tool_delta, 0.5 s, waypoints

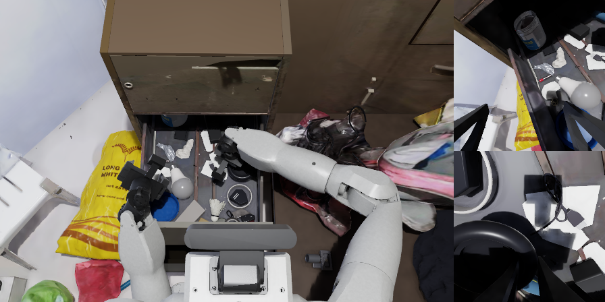R 37 1343 530, 2 100 4, -87 0 49, 22. L -225 1152 424, -2 64 77, 85 42 -33, 89. Camera 1418, 1 92 39, 100 -1 0

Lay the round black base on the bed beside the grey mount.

R525476367503491529478 L500500500500500500499
